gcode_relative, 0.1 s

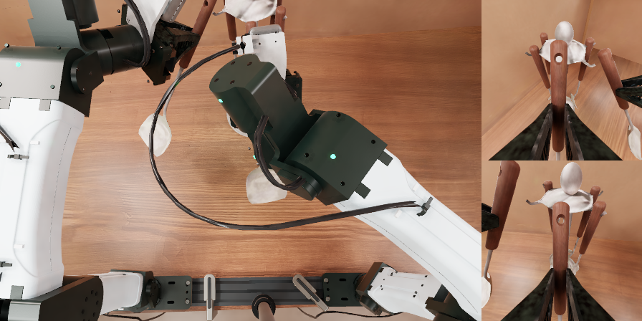R 339 -4 367, 87 10 -49, 12 -99 0, 16. L 396 100 393, 55 -69 -47, -79 -62 -2, 16. Camera 50 10 786, 33 3 -94, -2 -100 -4

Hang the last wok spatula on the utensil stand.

T1 G91 G1 X0.0 Y0.0 Z0.0 A0.0 B0.0 C0.0 S0.0
T2 G91 G1 X-0.3 Y0.1 Z-0.9 A-0.1 B0.3 C0.1 S0.0
